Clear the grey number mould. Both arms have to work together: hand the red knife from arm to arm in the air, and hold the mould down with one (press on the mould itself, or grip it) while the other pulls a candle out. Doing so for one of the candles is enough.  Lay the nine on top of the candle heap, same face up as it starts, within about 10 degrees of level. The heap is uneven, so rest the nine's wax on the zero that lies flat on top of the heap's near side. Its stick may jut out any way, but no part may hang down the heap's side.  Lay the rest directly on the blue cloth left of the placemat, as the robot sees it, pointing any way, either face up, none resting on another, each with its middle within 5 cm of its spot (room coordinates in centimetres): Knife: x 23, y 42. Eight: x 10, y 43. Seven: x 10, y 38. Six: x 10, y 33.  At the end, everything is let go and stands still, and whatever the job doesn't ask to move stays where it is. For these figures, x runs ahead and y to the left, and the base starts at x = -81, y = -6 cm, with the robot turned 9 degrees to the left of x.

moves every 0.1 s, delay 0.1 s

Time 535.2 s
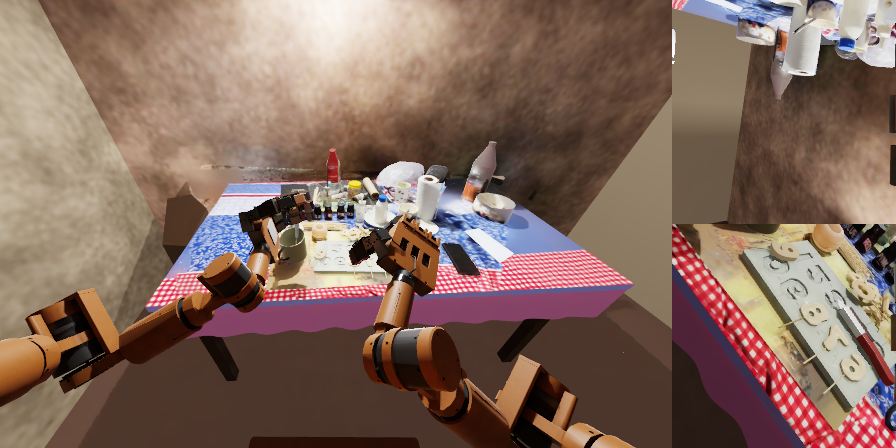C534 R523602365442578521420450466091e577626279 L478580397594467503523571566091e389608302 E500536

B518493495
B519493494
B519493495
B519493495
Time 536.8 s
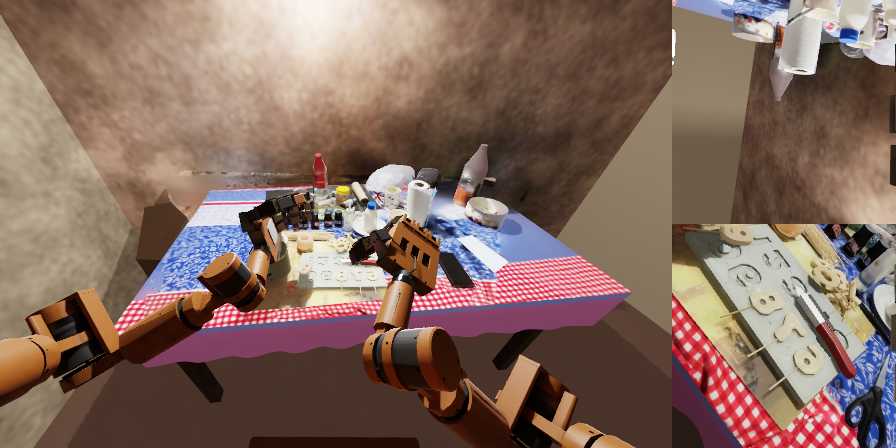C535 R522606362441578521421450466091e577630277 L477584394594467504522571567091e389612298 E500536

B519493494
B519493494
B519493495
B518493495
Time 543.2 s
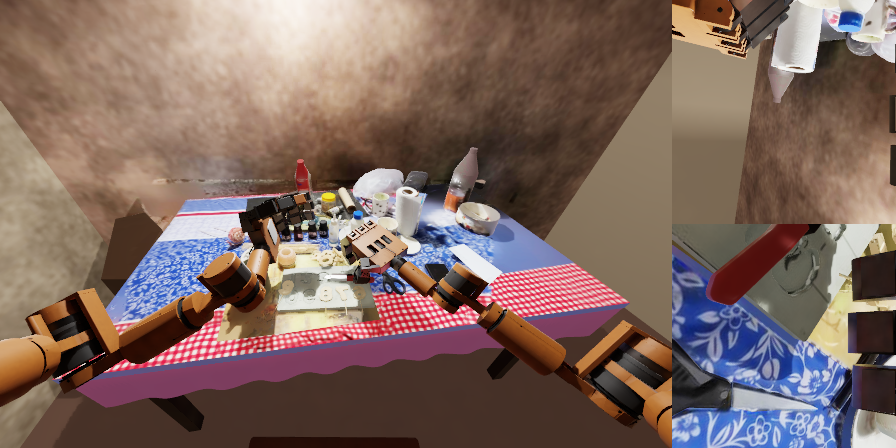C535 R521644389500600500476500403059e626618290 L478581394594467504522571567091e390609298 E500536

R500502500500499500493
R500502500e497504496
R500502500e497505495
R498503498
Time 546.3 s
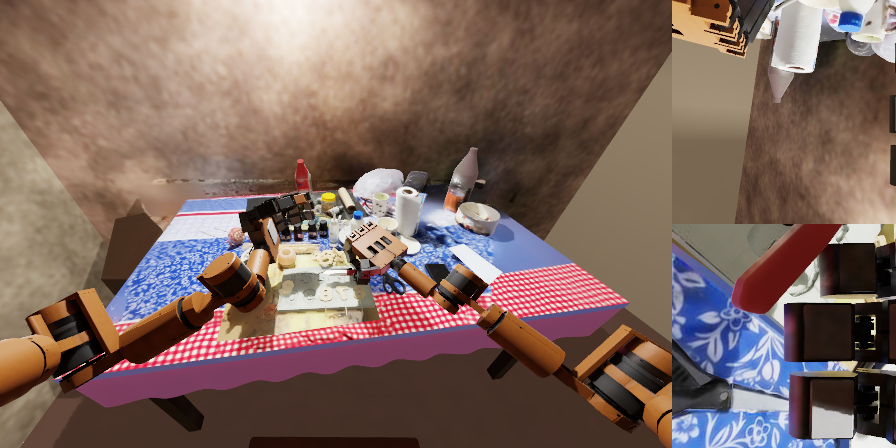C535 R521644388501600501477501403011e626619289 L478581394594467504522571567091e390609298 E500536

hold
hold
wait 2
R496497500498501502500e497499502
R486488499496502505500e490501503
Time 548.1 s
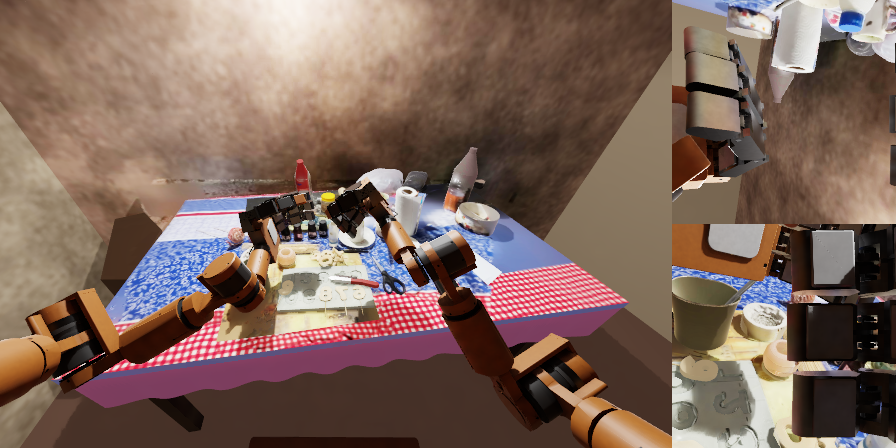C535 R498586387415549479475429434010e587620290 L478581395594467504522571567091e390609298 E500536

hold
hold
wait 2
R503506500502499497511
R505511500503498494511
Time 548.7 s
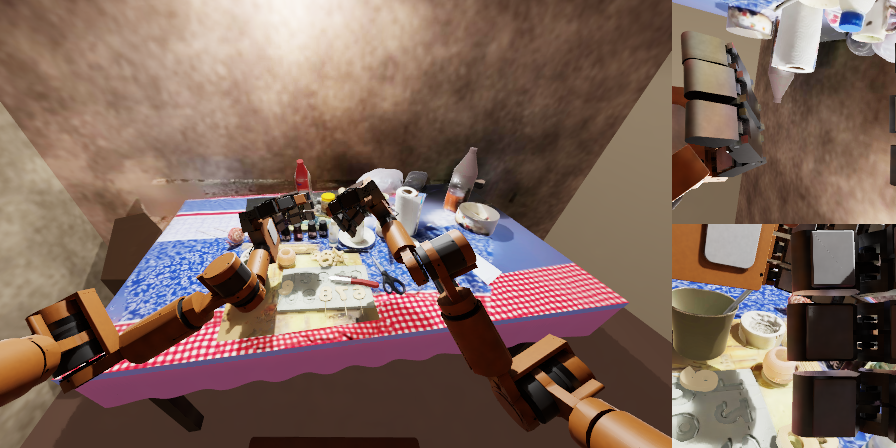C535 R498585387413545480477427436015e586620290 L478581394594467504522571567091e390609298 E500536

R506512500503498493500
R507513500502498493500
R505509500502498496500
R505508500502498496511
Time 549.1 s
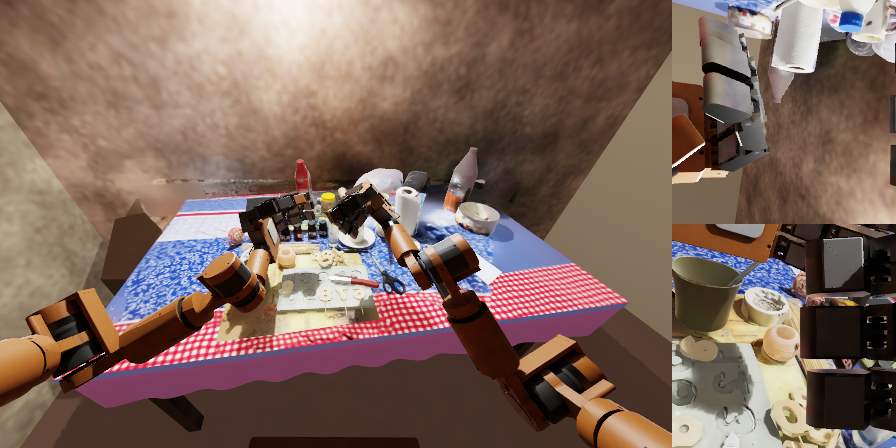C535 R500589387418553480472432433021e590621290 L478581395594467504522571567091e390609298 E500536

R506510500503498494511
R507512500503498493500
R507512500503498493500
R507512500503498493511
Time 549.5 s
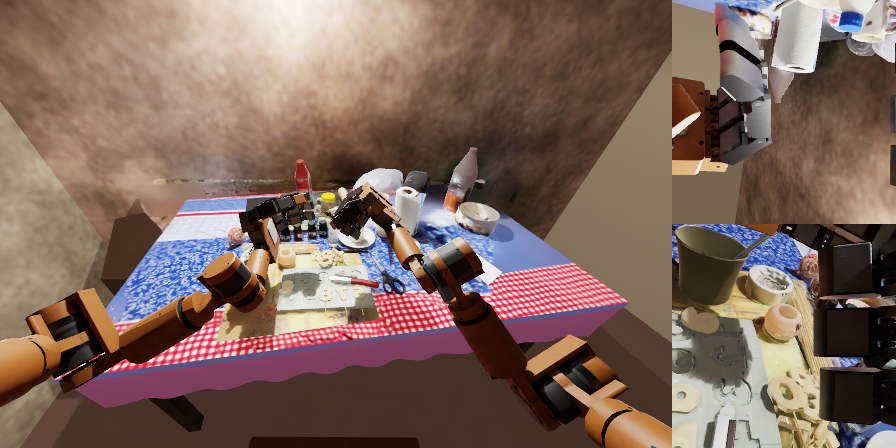C535 R503595386424562479468437429031e596622290 L478581395594467504522571567091e390609298 E500536

R507512500503498493511
R507512500503498493500
R507510500503498494500
R507511501503498494510
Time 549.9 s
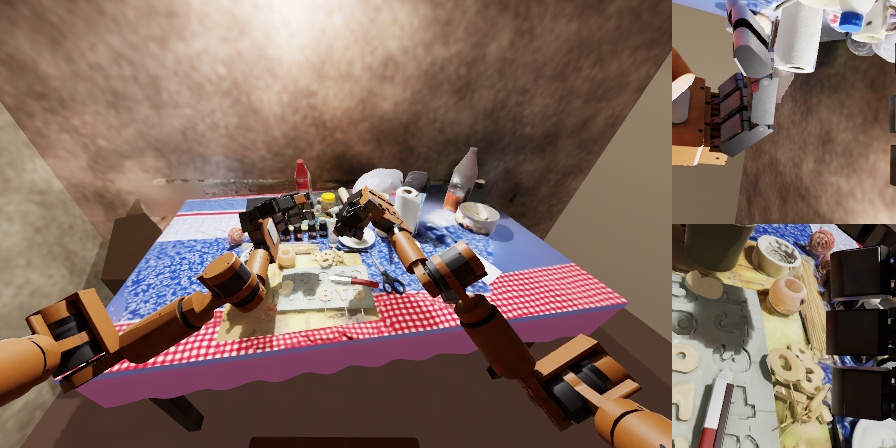C535 R505599386431569480465443425041e601622290 L478581395594467504522571567091e390609298 E500536

R506512500503498494511
R507512500503498494500
R507512500503498493500
R504507500501499496500
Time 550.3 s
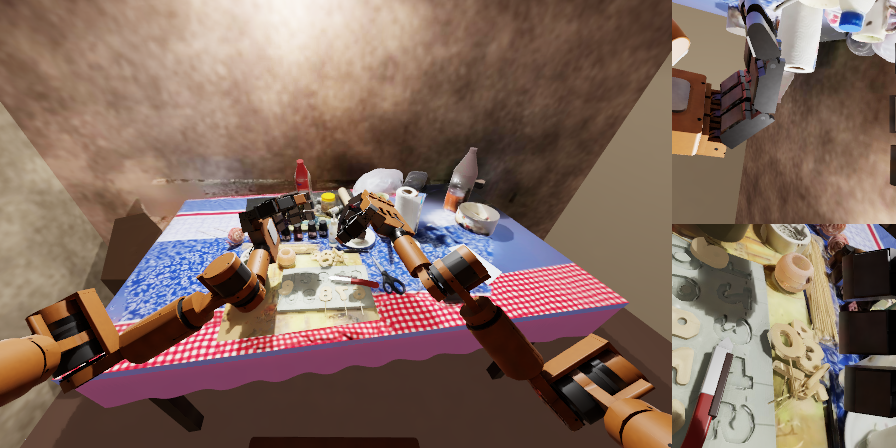C535 R508605386439577481462451421051e606622290 L478581395594467504522571567091e390609298 E500536

R504507500501499496510
R506511500503498494510
R507512500503498494500
R507512500503498493500
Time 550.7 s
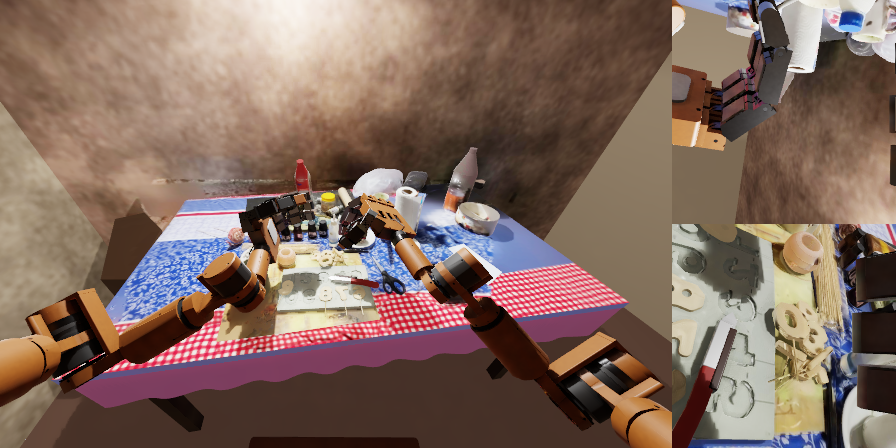C535 R510609386446582483460457419061e610622290 L478581394594467504522571567091e390609298 E500536

R504507500501499496500
R504507500501499496511e502502496
R506511500503498494511e505503496
R506512500503497494500
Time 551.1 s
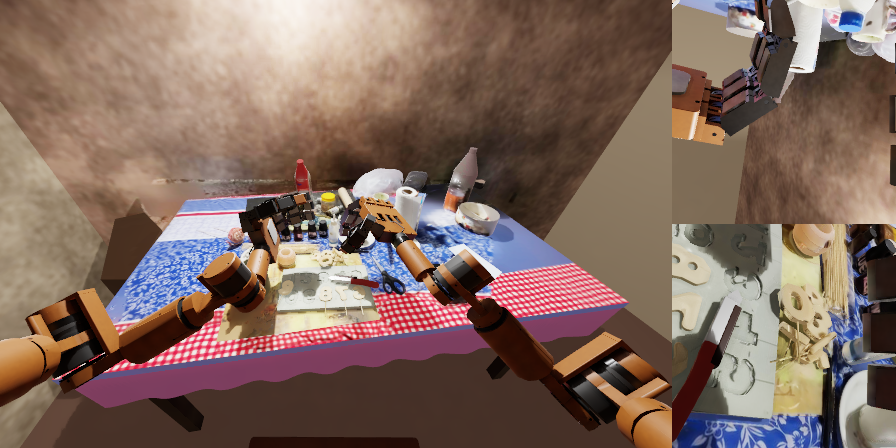C535 R512612386453587485459463416071e613621290 L478581394594467504522571567091e390609298 E500536

R507512500503498494500
R505507500501499496500
R504507500501499496511
R506510501502498495511
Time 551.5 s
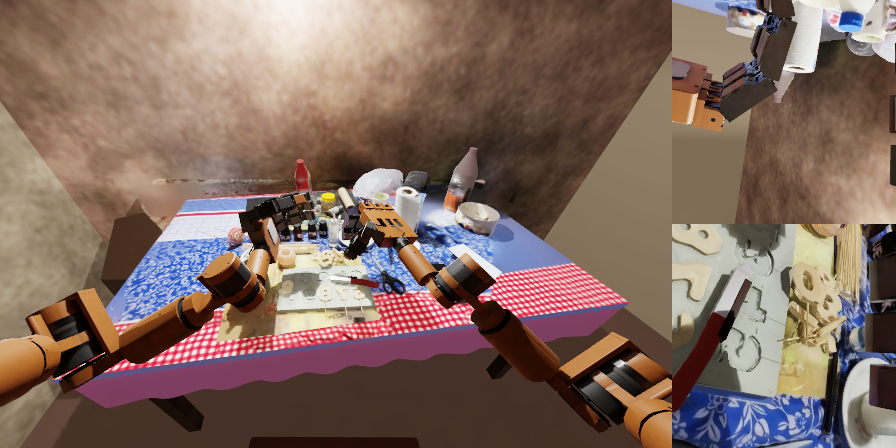C535 R515617386460591486459468415075e616621289 L478581395594467504522571567091e390609298 E500536

R507512501503498494500
R508512501503499494500e505502497
R505509500502499496500
R505509500502498495510
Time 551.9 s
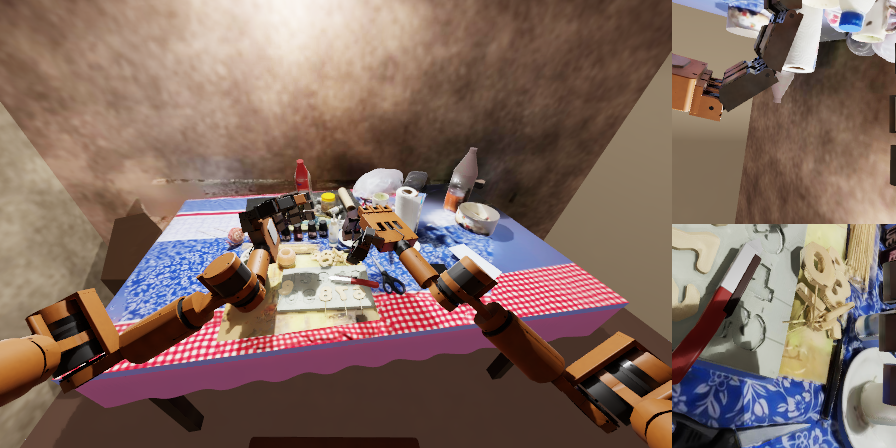C535 R517621386468594489459475412081e619621289 L478581394594467504522571567091e390609298 E500536

R507511501503498493510
R507512501503498493500
R507511500503498494500
R504507500501499496500
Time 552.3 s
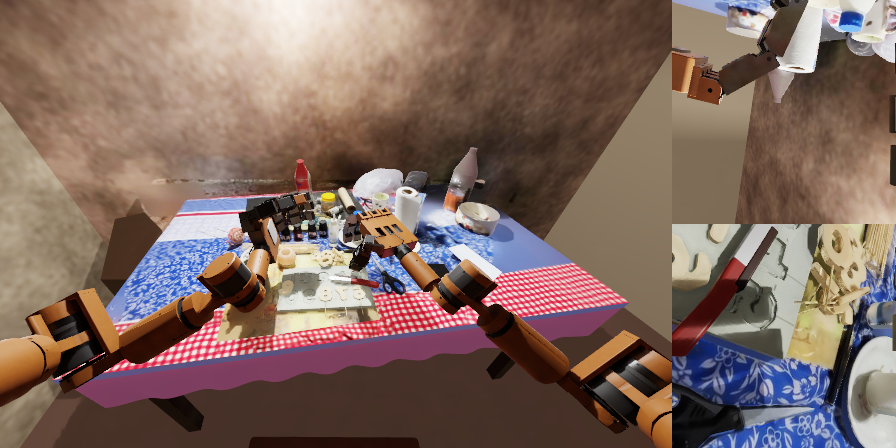C535 R520626386477597491460482410090e622620289 L478581394594467504522571567091e390609298 E500536

R504507500501499496500
R505508500502499496500e502503496
R505509500502499496500e501504495
R504508500502498496500
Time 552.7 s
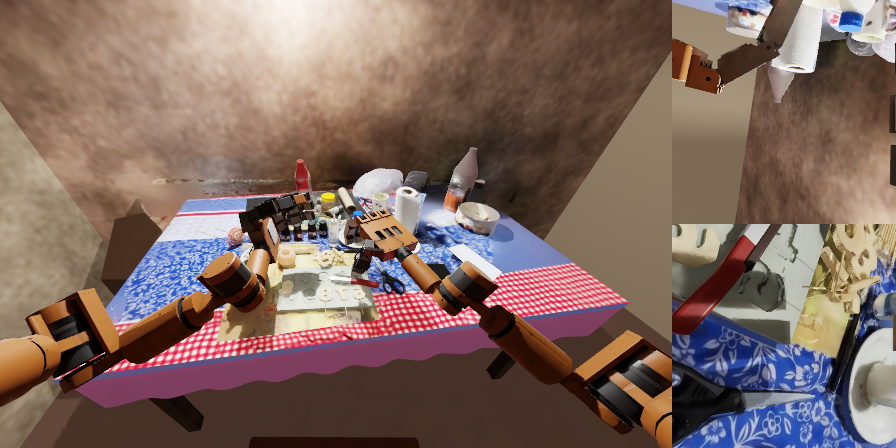C535 R522629386484598494460488409090e624620289 L478581394594467504522571567091e390609298 E500536

R504507500502498496500
R504507500501499496500
R503504500
R502504500501500498500
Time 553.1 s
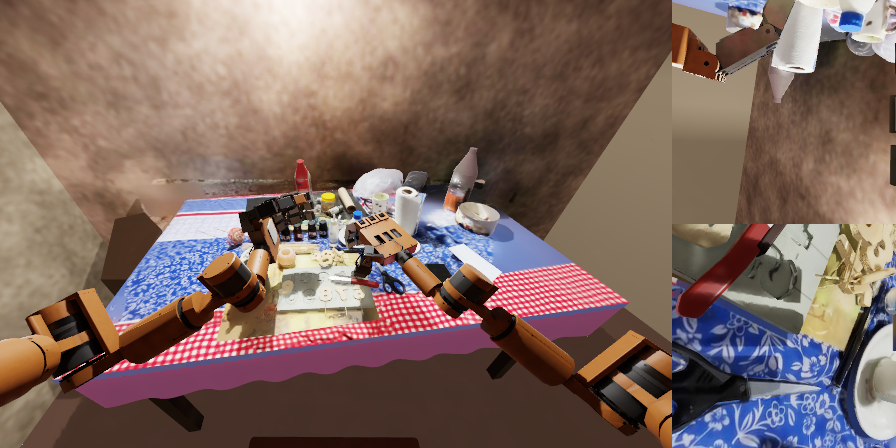C535 R523632386489599496461492408090e626620288 L478581394594467504522571567091e390609298 E500536

R502504500501499497500
R502504500501499497500
R503504500e499504496
R503503500501499498500e499504495
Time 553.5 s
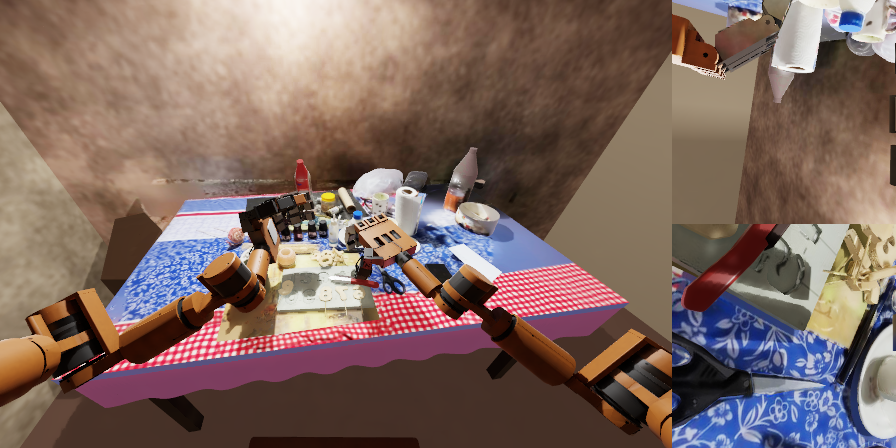C535 R524634386493600497462495408090e626619288 L478581394594467504522571567091e390609298 E500536

R501503500
R501503500501500499500
R501503500
R501503500500499499500
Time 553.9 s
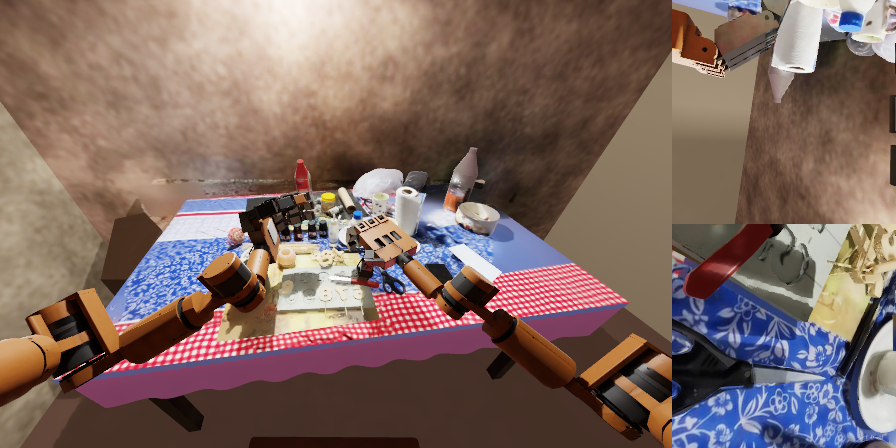C535 R525635387495600498462497407090e626621287 L478581394594467504522571567091e390609298 E500536

R502502500
R500502500501500499500
R501502500501500498500
R501502500
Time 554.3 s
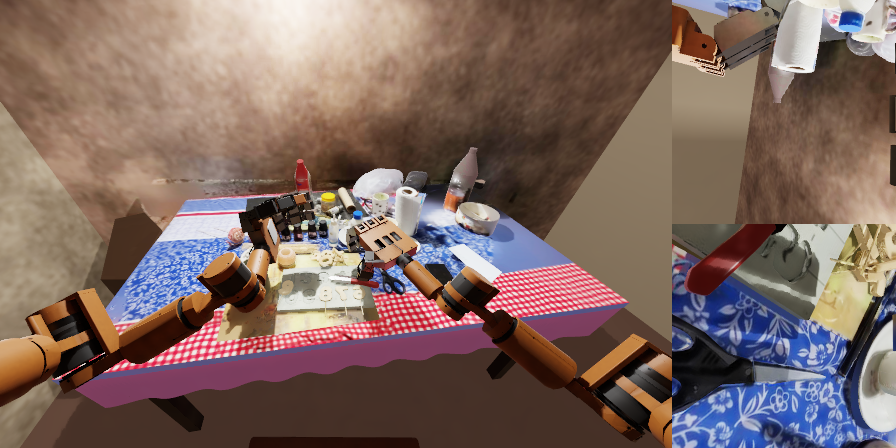C535 R526636387497600499463498407090e626621287 L478581394594467504522571567091e390609298 E500536

R502502500500499499500
R501502500
R501502500501500499500
R501502500
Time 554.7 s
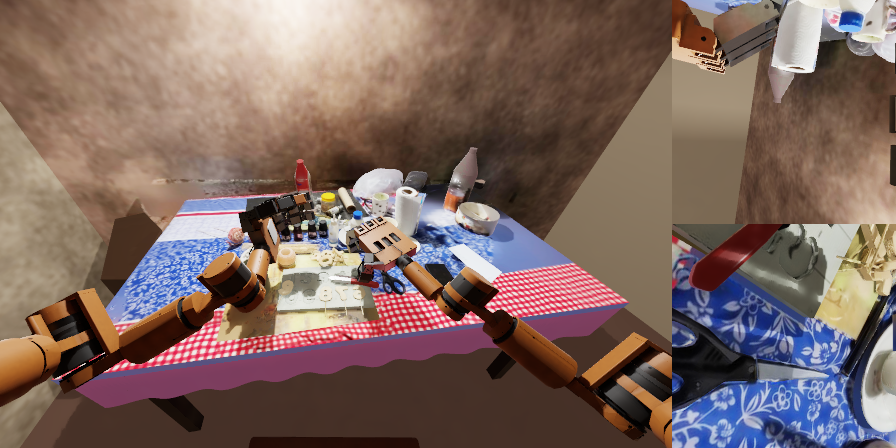C535 R526637386499600500464500407090e627620287 L478581394594467504522571567091e390609298 E500536

R501502500501500499500
hold
hold
hold
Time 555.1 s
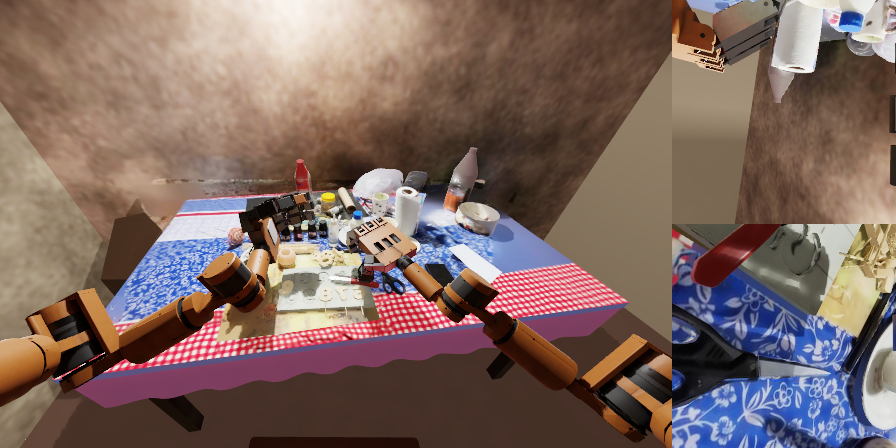C535 R527638386500600501464501407090e627621286 L478581394594467504522571567091e390609298 E500536

hold
R498505498499499500483
R495510496499499500483
R493510495
R495506496
R498507498500499501487
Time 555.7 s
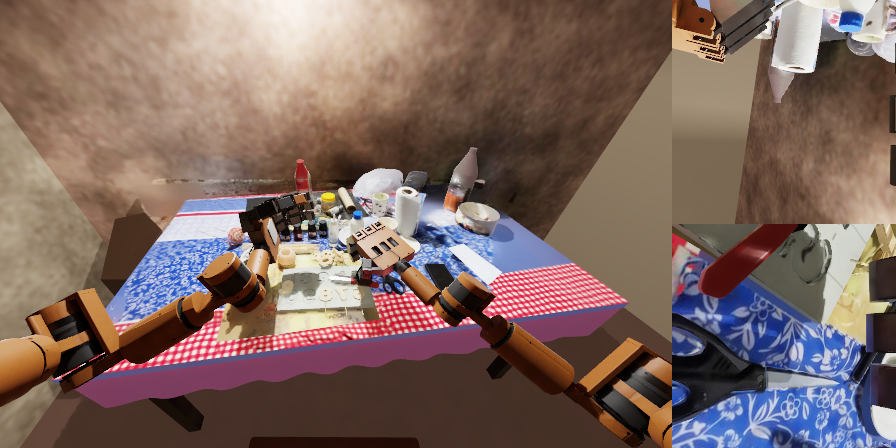C535 R525641385501600500464500407073e626622285 L478581394594467504522571567091e390609298 E500536

R500510499500500501486
R500510498
R500507499
R500506499500500500494
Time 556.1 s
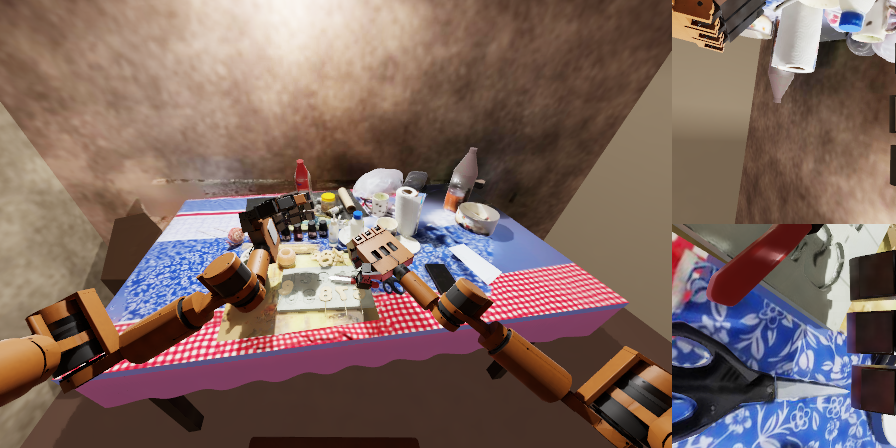C535 R525645385500600500464500407058e624625282 L478581394594467504522571567091e390609298 E500536

R500507499500500500494
R499507499
R499505500
R500505501
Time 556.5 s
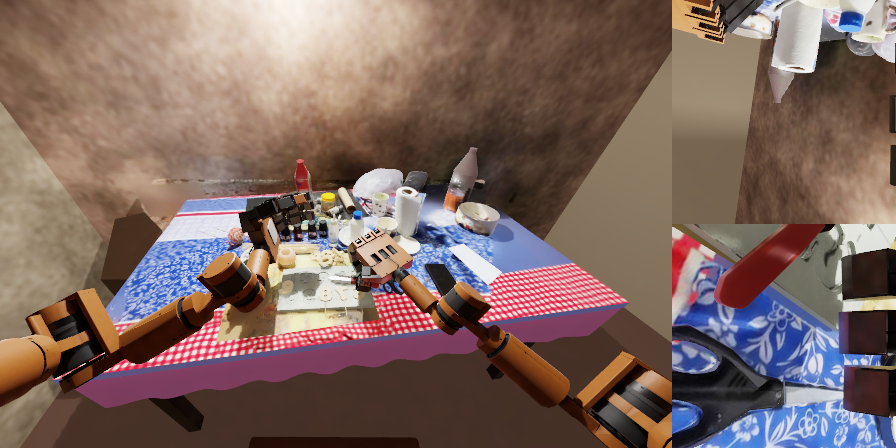C535 R525647384500600500464500407052e623626280 L478581394594467504522571567091e390609298 E500536

R501504502
R500503501
R500501502500499499500
R501500503
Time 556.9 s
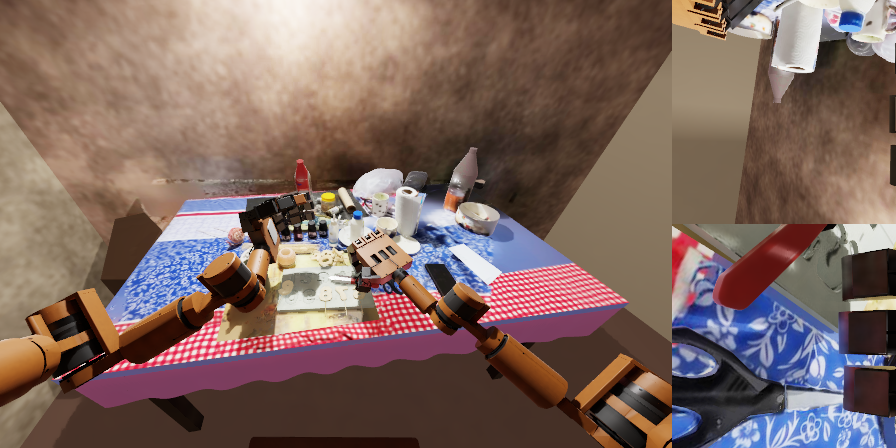C535 R524649385499600500465500406052e622627280 L478581395594467504522571567091e390609298 E500536

R502500504500499500500
R502501503
R501500503500498500500
R500500503500497499500
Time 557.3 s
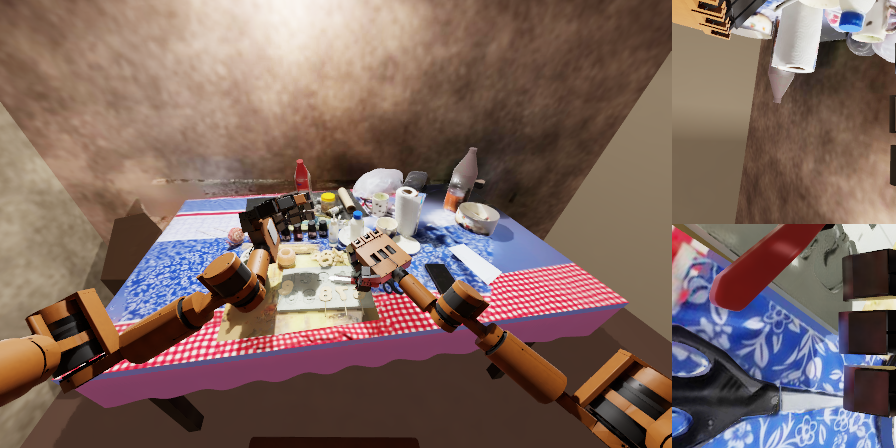C535 R524649386499600500467499406052e623625282 L478581394594467504522571567091e390609298 E500536

R501500503
R501500503500498500500
R500500503500497500500
R500500503
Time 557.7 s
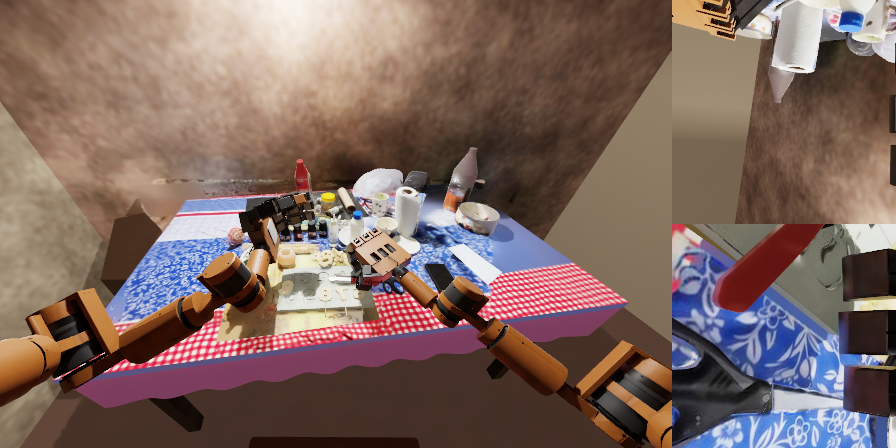C535 R524649387499600500470499405052e625623284 L478581394594467504522571567091e390609298 E500536

R500500503500498500500
R500500502
R500500502501498500500
R500500503500497500500
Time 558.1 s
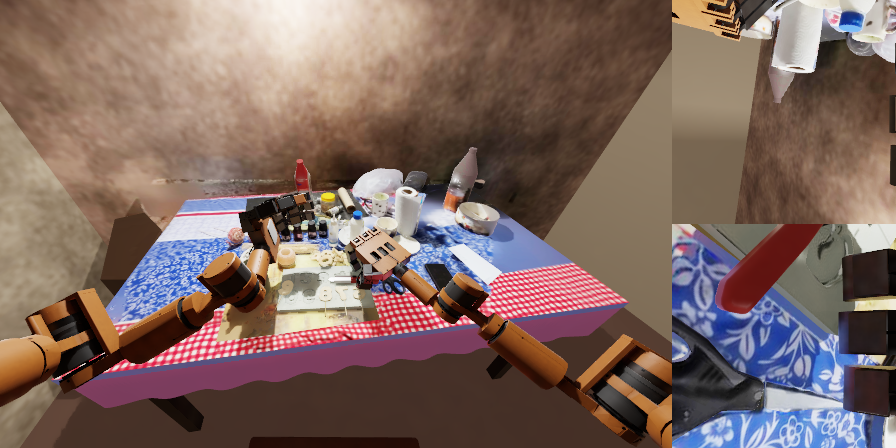C535 R524649388499600500473499404052e626621286 L478581394594467504522571567091e390609298 E500536

R501500501
R501499499501500499500
hold
hold
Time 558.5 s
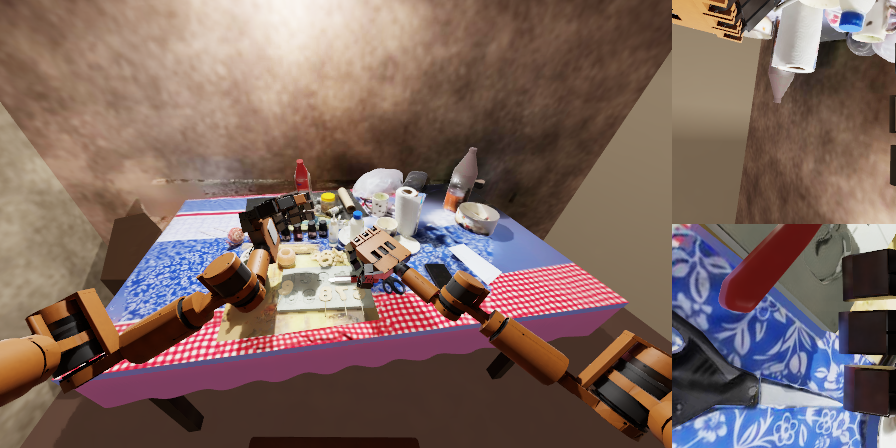C535 R525649388500600500475500403052e627620287 L478581394594467504522571567091e390609298 E500536

hold
hold
R501501502500500501494
R502502504500499501494
R501504501500499500495
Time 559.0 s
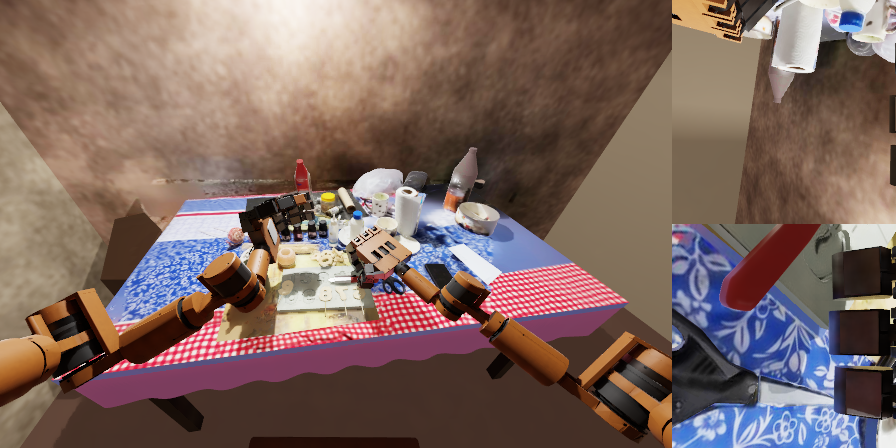C535 R525649389499600500475500403045e627621286 L478581394594467504522571567091e390609298 E500536

R499504498500500500494
R498504497500500500496
R499504498500500500494
R500504499500500500496
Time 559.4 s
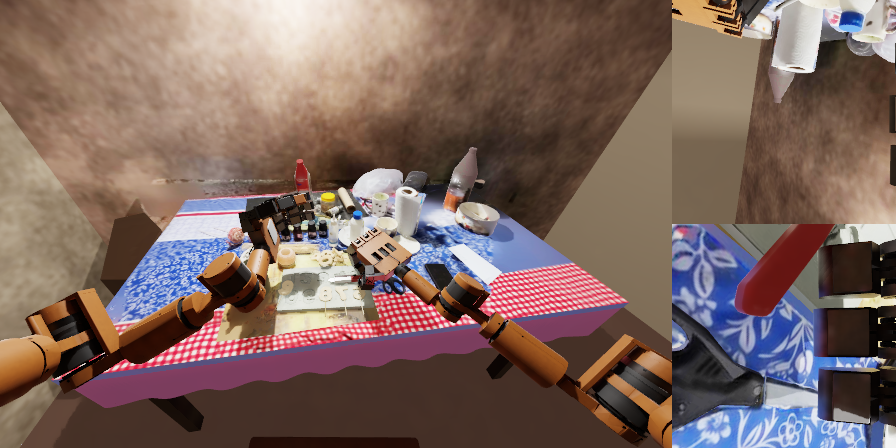C535 R525650388500600500475500403032e626621286 L478581394594467504522571567091e390609298 E500536

R500504500500500500493
R501502501500500500495
R501501500500500499493
R501501500500500499493
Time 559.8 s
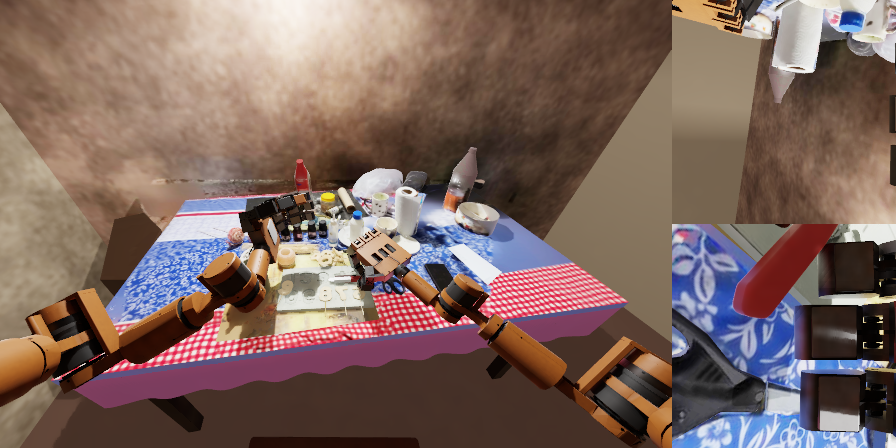C535 R525651388499600500476500403019e626622285 L478581394594467504522571567091e390609298 E500536

R500501501500500500493
hold
hold
hold
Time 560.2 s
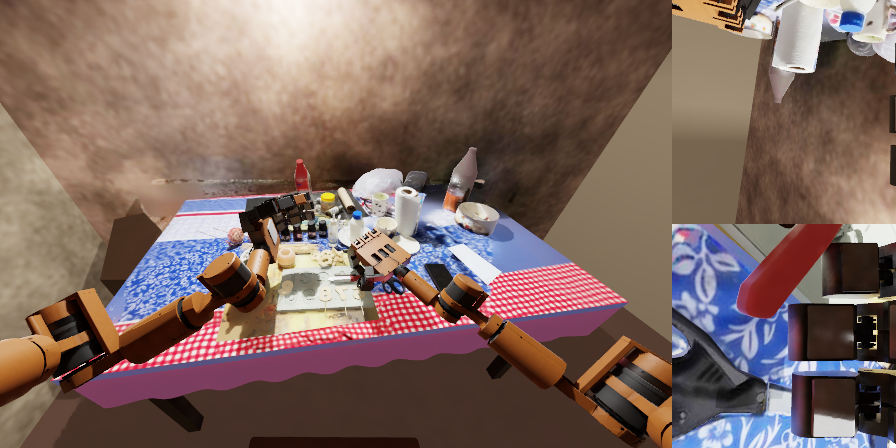C535 R525651388499600500476500403012e626622285 L478581394594467504522571567091e390609298 E500536

hold
R501497500
R501495500
R500493500
R500491500
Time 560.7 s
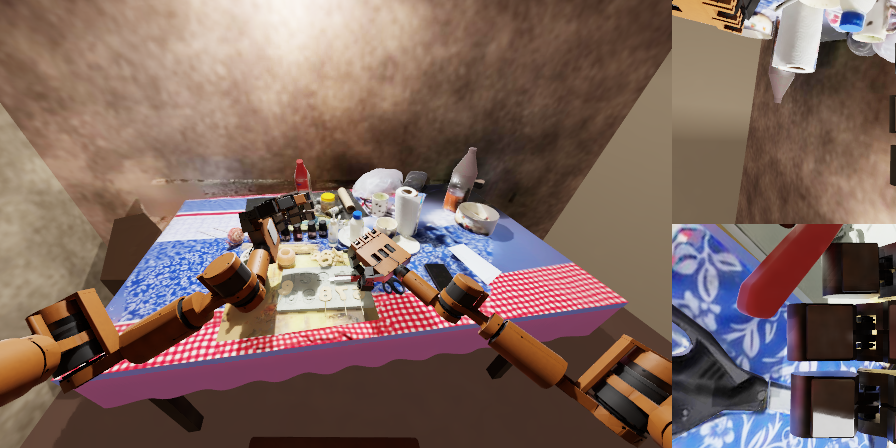C535 R525651388500600500475500403012e626621286 L478581394594467504522571567091e390609298 E500536

R500490500
R500490501
R500494501
hold
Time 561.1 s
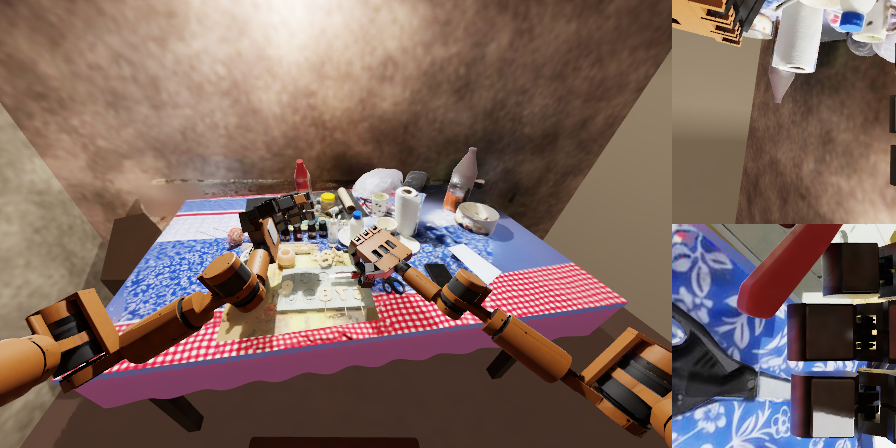C535 R525647388501600501475501403012e628619288 L478581394594467504522571567091e390609298 E500536

hold
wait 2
R499496499
R499492499
R499489500
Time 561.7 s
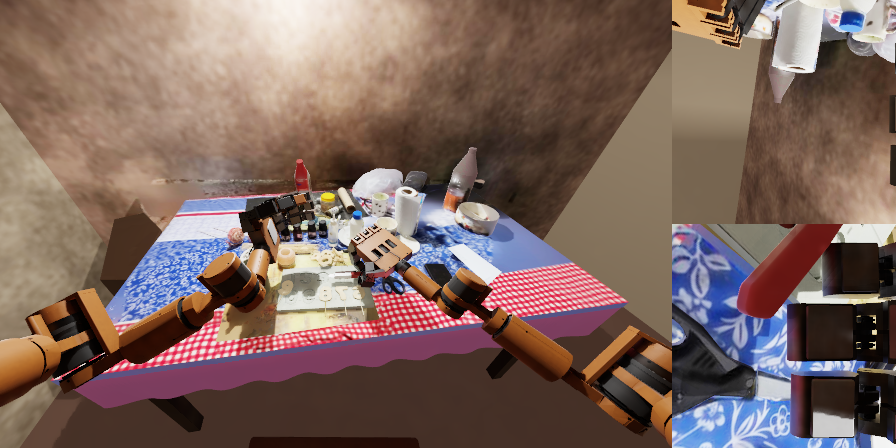C535 R525647388501600500475500403012e629618288 L478581394594467504522571567091e390609298 E500536

R500487500
R500487500
R500493500
R500498500
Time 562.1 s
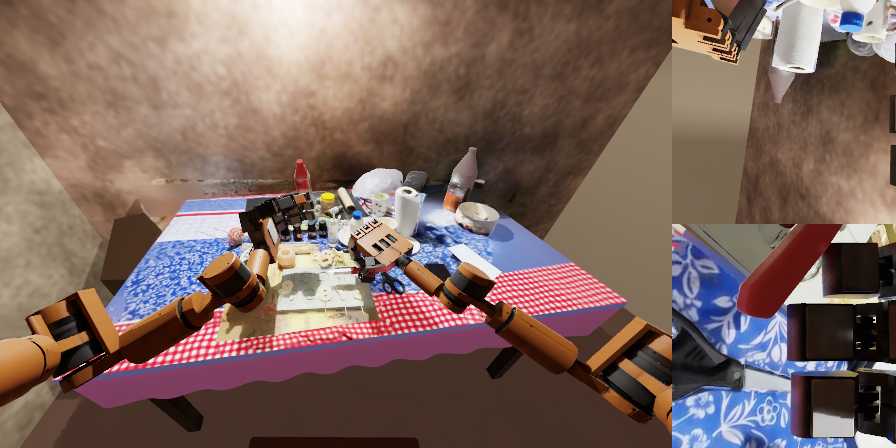C535 R525641388500600501476501403012e631615291 L478581394594467504522571567091e390609298 E500536

hold
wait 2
R496496501499501501500e497500501
R486485502498503506500e488503503
R473470503496506511500e476506505
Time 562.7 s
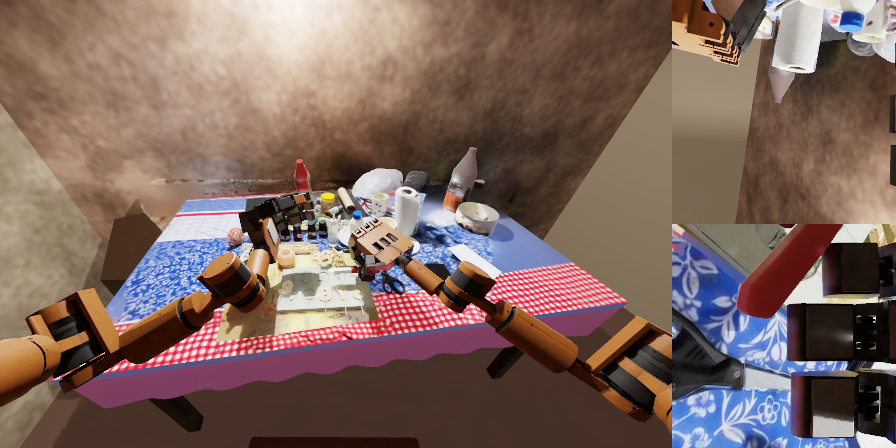C535 R524640388498600499474498404012e629615292 L478581394594467504522571567091e390609298 E500536

R463457503495509516500e464507506
R459447501492512521500e456508505
R461440500490514524500e450507503
R464436498488515528500e446506500
